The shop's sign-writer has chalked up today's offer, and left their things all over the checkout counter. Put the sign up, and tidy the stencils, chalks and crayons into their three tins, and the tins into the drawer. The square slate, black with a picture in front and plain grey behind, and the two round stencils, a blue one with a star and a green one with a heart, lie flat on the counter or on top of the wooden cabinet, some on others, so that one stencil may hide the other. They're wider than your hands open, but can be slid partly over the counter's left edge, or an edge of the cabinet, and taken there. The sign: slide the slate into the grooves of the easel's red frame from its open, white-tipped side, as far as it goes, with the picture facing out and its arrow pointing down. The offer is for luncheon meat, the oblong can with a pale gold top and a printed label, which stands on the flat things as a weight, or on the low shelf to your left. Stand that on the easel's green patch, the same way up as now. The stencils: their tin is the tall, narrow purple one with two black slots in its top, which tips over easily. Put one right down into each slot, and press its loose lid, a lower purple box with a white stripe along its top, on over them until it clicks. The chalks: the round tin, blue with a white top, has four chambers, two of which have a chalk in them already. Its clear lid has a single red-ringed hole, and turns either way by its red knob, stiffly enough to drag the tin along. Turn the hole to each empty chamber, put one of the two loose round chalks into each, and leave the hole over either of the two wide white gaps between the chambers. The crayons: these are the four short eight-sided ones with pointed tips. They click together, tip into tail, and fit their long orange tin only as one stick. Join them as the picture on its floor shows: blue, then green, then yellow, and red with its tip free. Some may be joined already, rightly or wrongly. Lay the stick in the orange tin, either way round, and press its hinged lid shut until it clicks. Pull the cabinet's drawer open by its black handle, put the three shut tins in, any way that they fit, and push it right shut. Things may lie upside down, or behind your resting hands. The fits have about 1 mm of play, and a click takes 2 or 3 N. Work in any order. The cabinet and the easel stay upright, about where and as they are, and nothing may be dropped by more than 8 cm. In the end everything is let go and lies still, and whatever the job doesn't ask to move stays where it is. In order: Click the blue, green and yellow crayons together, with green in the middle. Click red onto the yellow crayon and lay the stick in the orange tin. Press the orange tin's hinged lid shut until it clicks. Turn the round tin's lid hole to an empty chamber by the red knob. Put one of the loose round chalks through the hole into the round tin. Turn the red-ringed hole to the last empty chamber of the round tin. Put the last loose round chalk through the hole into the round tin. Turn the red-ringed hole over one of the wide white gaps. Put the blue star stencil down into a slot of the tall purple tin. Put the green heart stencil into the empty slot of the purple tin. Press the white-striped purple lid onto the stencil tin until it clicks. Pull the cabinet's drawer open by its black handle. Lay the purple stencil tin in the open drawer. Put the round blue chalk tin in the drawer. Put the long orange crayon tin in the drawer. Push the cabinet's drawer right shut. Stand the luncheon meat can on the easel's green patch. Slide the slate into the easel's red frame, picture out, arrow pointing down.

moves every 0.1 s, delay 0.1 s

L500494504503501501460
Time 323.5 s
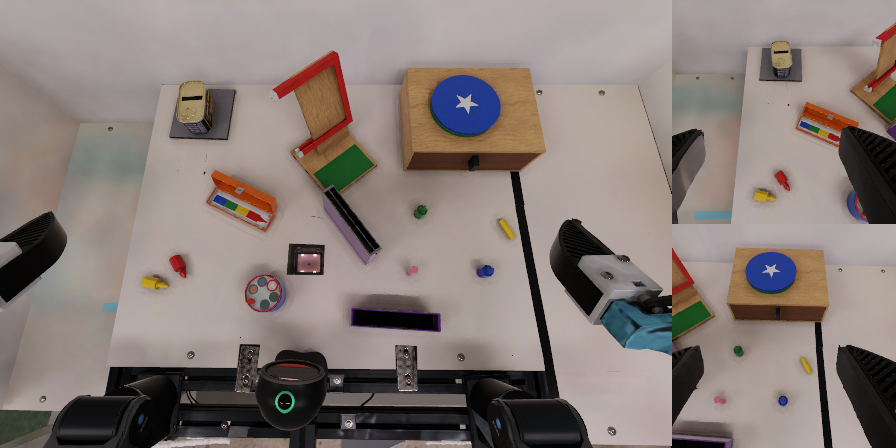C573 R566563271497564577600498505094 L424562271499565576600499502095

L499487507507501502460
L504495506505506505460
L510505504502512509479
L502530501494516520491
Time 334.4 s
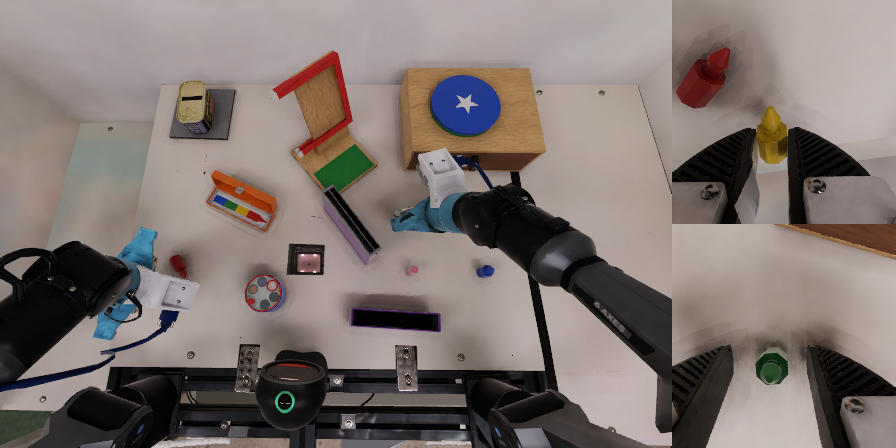C573 R540640300489594534596501529051 L416635264466594509477501403020

R500499501500499499460
R500499501500499499460
R500499500500499500472
R500499500500500500490
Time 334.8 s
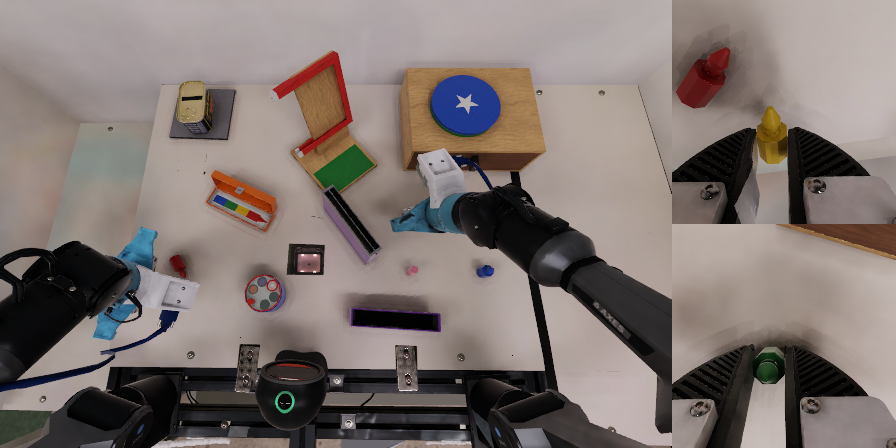C573 R541640300489594534595500530020 L416635264466594509477501403020

R500499501500500500490
R500499500499500500491
hold
hold
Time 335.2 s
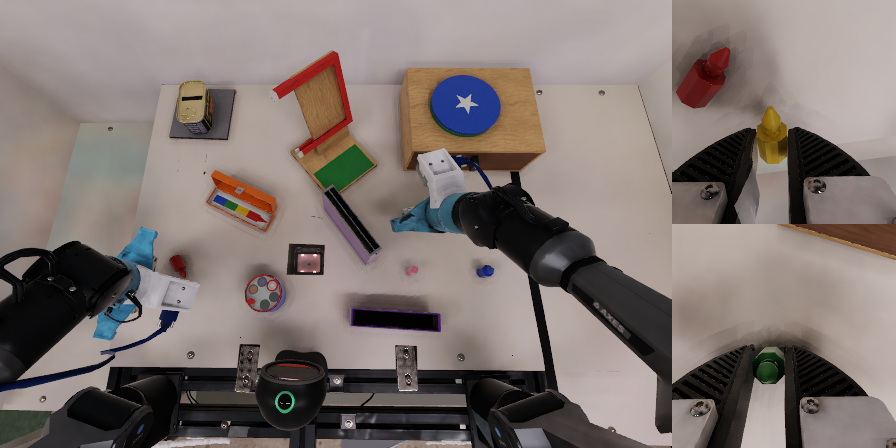C573 R541640300489594533595500530020 L416635264466594509477501403020

hold
hold
hold
hold
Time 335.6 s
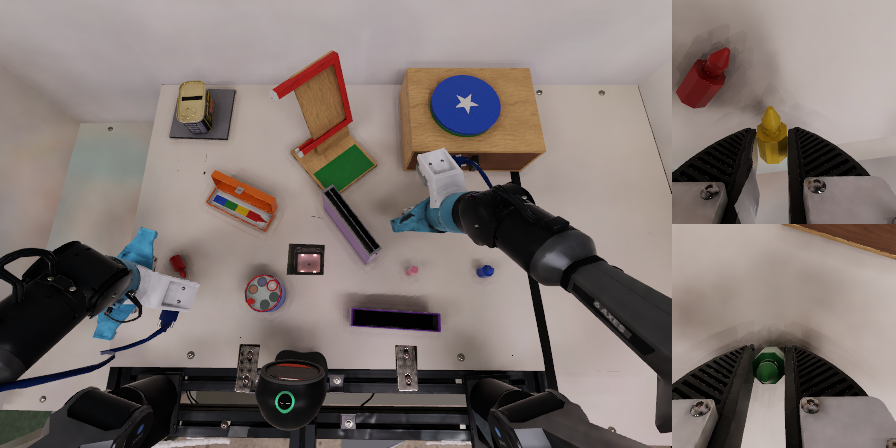C573 R541640300489594533595500530020 L416635264466594509477501403020

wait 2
L510490503509499494490
L520480507517498488490
L541470510525496477490
L558467511528496468490
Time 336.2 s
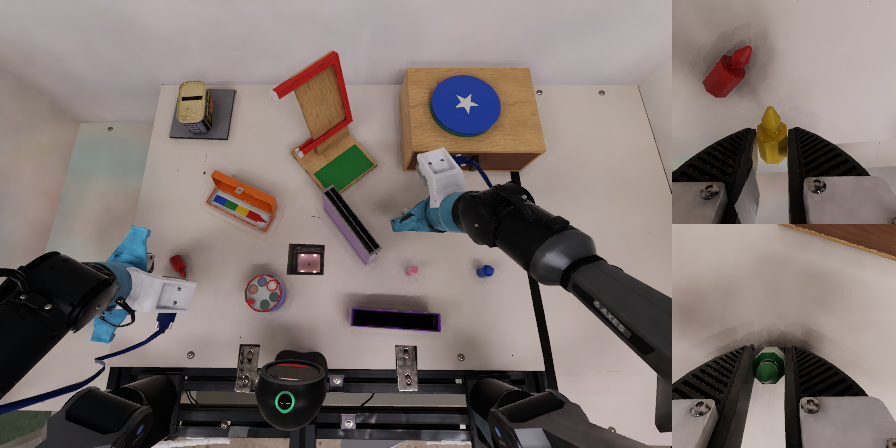C573 R541640300489594533595500531019 L420628265475594522480518404020

L571465509525495462490
L577464506521495459490
R500490500 L580464502513495458490
R500480500 L581464500508496457490
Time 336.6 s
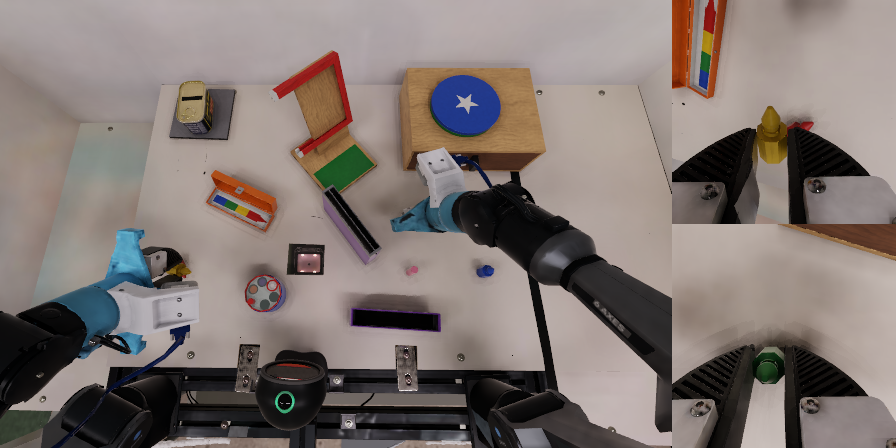C573 R541640300489594532595500531019 L443617268512588546499546411020

R513472487501505500490 L582464498501496458490
R526467474501509500490 L583462498497495458490
R542464458501515500490 L583461497492494460490
R554465446499518500490 L583463497487493461490
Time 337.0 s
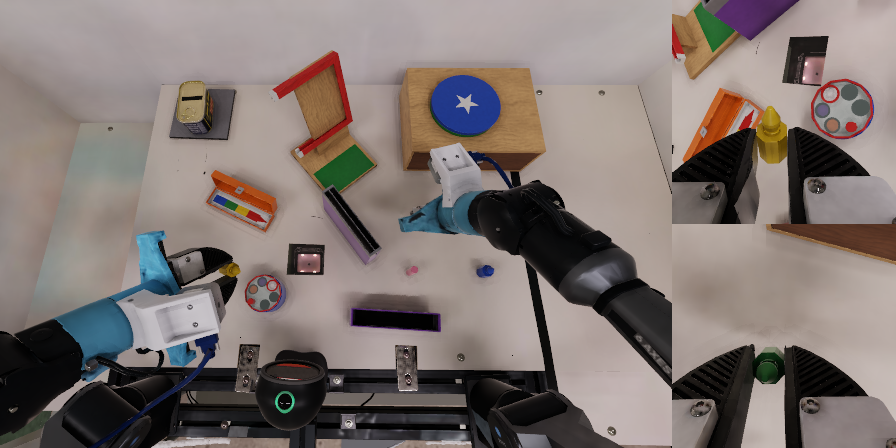C573 R546629294491593535597501523019 L469605267547575546522541411020

R557470442498519499490 L578467498483493465490
R555474444498518499490 L574470499482493468490
R545491452498515499490 L563474500483493474490
R536504461499512499490 L554478501485493479490
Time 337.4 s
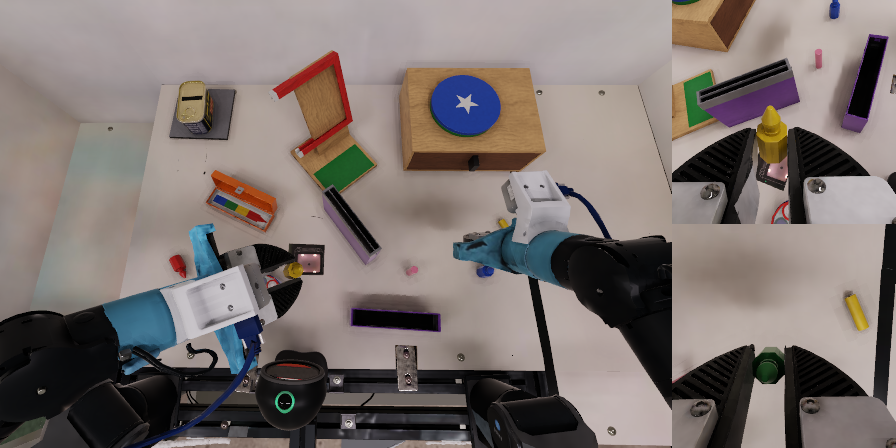C573 R564619278499593536600500503019 L493597265568563536537513408020

R520509475499507499490 L533485503490494487490
R509506487499503500490 L517492504495495493490
R502503495 L507497505498497497490
R501502497 L504499504
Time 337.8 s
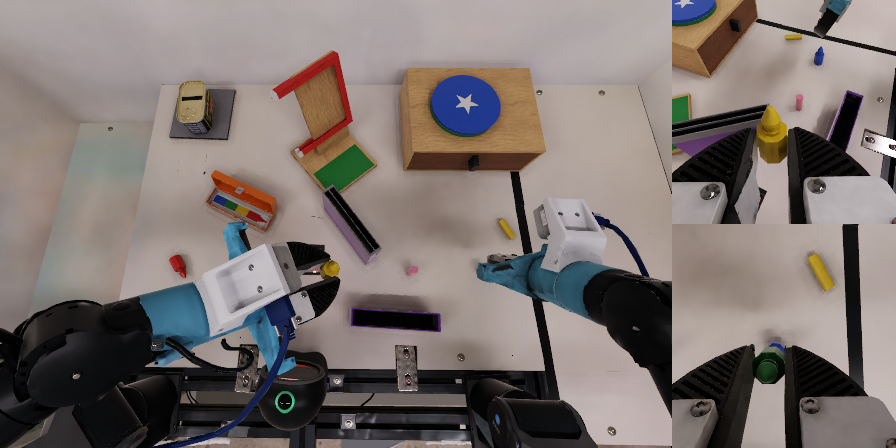C573 R569620273501594535600500497019 L500594265573559534541502409020

R501502497 L503499505
R501502497 L503499505
R501501497 L502499504
L501499503
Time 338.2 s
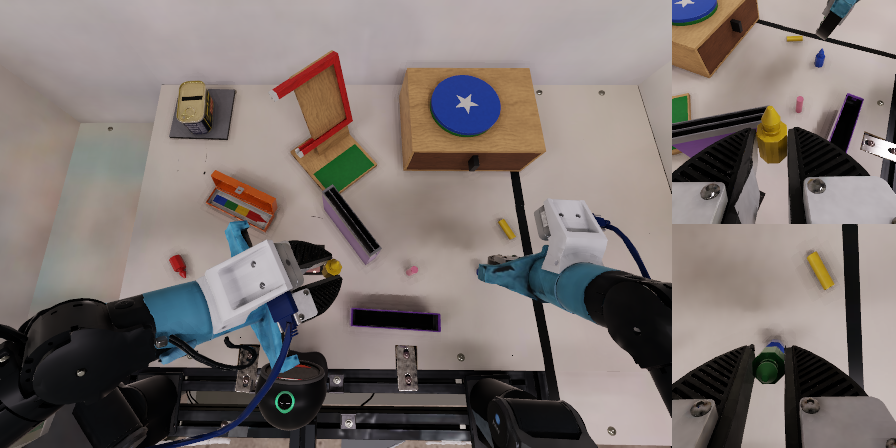C573 R569621272501594534600500497019 L501594266573558535543501410020

L501499501
hold
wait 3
R500504500
R500507500
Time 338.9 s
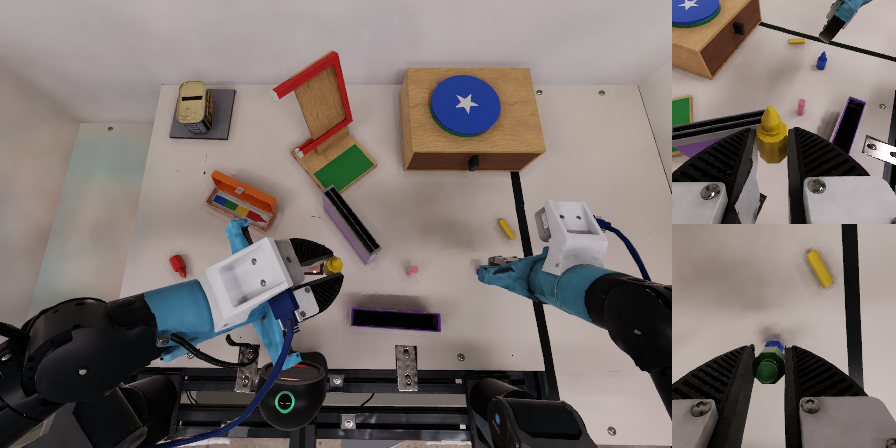C573 R569621272501594534600500497019 L501593266573558535543501410020

R500509500
R500509502
R501507503
R501507504502501501490
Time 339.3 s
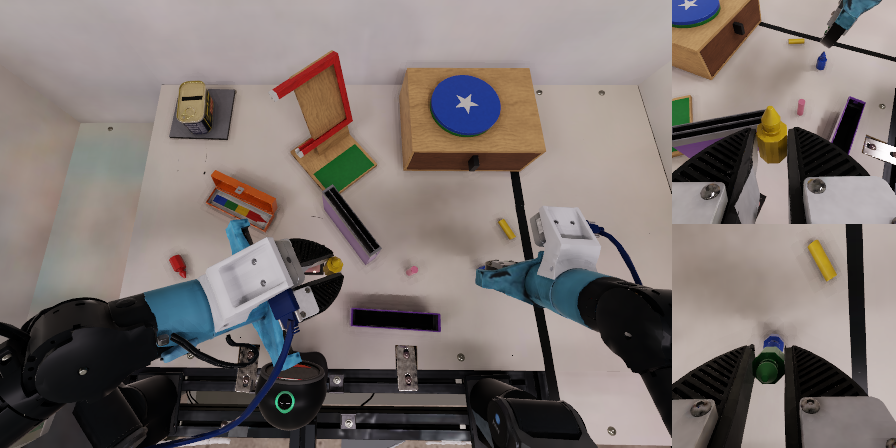C573 R569623271501594534600500497019 L501593266573558535543501410020

R501508504
R500507504
R500505503
R500503503
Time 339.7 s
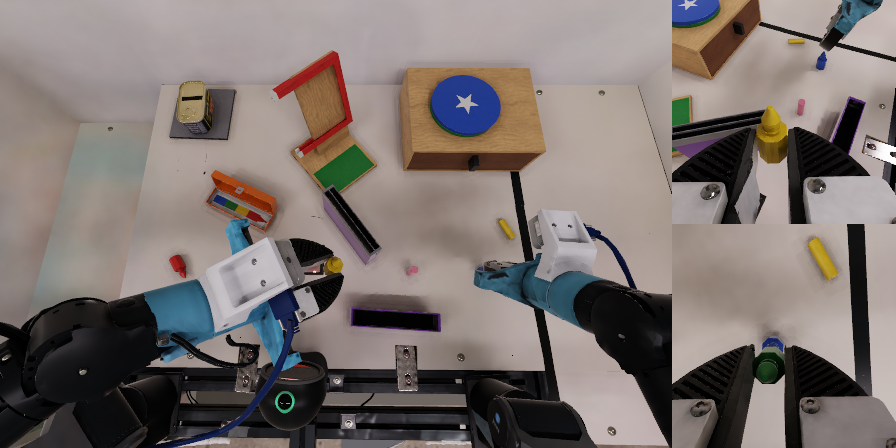C573 R569626271500594535600501496019 L501593266573558535543501410020

R500502503
R500501503
R500501503
R500501503
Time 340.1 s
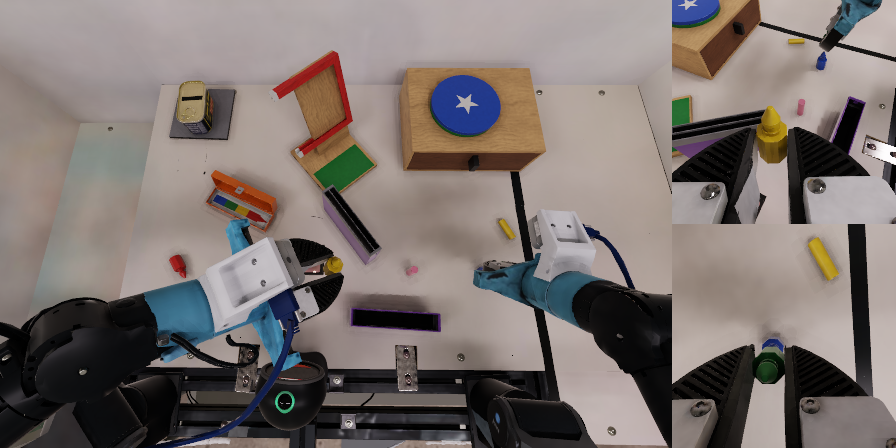C573 R569626271500594535600501496019 L501593266573558535543501410020

R500500502
hold
hold
hold
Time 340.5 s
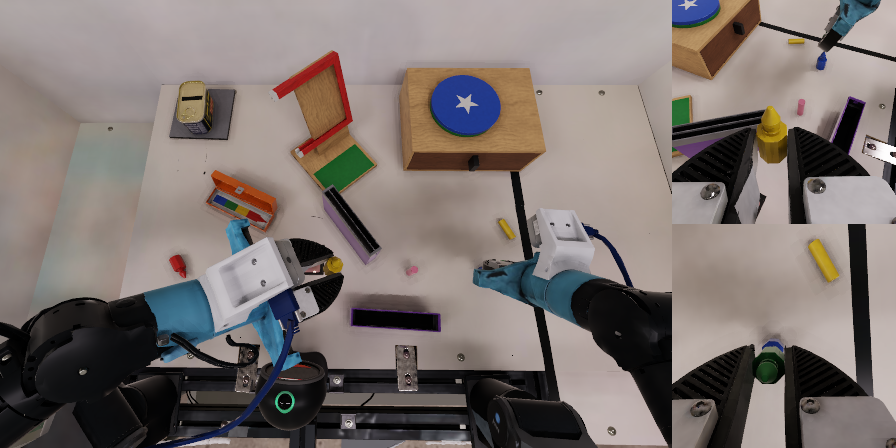C573 R570626271500594535600501496019 L501593266573558535543501410020

R500504501
R500508501
R500512500
R499514499
R499514499
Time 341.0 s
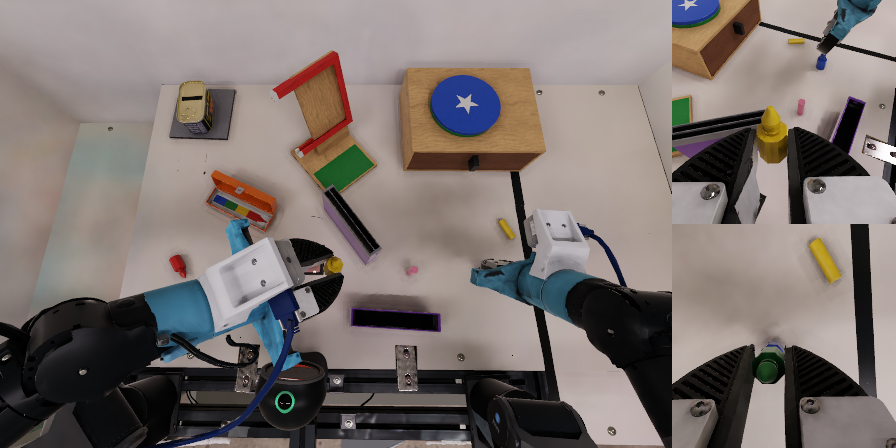C573 R570629272500594535600501496019 L501593266573558535543501410020

R499514500
R500509500
R500505500
R500502499
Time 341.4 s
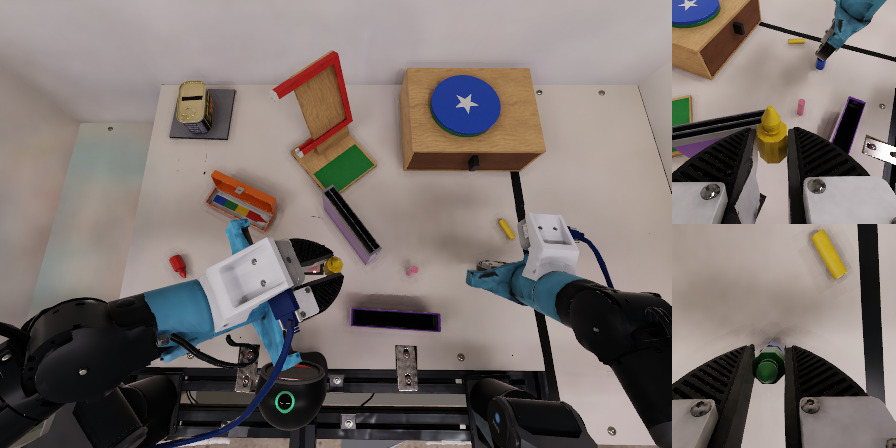C573 R570632272500593536600501496019 L501593266573558535543501410020

R499502498
R499502498
R499502498
R500502498
R500502498
R500502498
R499502498
R500501498
hold
